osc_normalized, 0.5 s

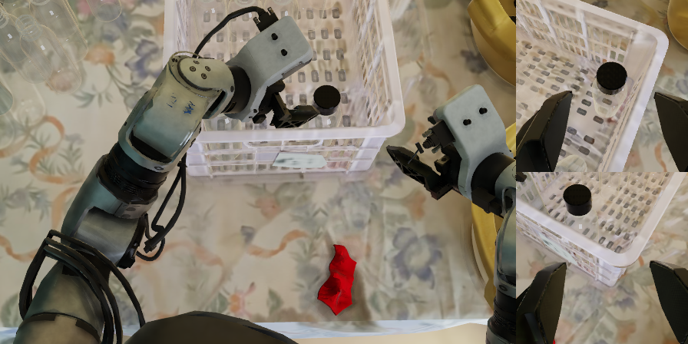R 389 -97 230, 48 64 -61, 79 -61 -1, 59. L 403 49 234, 53 -57 -63, -73 -69 1, 62. Camera 106 4 784, 32 10 -94, 31 -95 0

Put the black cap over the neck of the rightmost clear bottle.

done
